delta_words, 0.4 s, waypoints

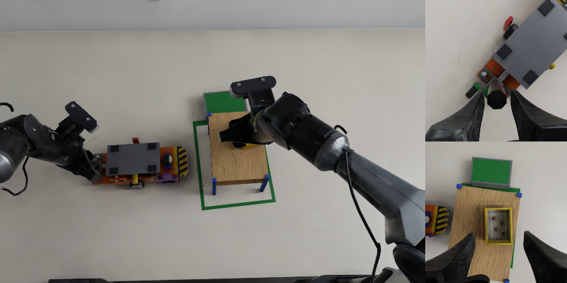R 87 682 329, -9 93 36, 97 0 24, 64. L -281 749 291, 18 96 19, 75 -1 -66, 35. Camera 850, 0 91 41, 100 0 0

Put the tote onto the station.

R right 1 near 2 tipright 1 open 1 L left 2 away 2 tipaway 1 tipleft 1 open 1
